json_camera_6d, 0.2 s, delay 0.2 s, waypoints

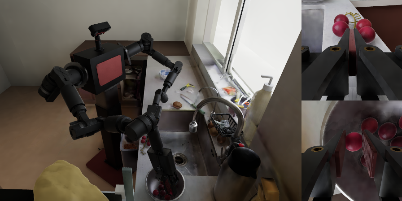R 90 389 783, 27 89 36, -78 -1 62, 21. L -15 212 1115, -20 76 -62, -98 -12 17, 0. Camera 824, 0 -82 -57
{"right": {"position": [0.090, 0.389, 0.783], "rotation": [-0.560, 0.449, -0.696, -0.784, -0.014, 0.621], "gripper": 0.021}, "left": {"position": [-0.015, 0.212, 1.115], "rotation": [-0.057, -0.641, -0.765, -0.977, -0.120, 0.174], "gripper": 0.000}}

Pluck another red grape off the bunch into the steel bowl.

{"right": {"position": [0.090, 0.394, 0.785], "rotation": [-0.561, 0.450, -0.695, -0.781, -0.011, 0.624], "gripper": 0.021}, "left": {"position": [-0.015, 0.212, 1.115], "rotation": [-0.062, -0.641, -0.765, -0.975, -0.124, 0.183], "gripper": 0.000}}
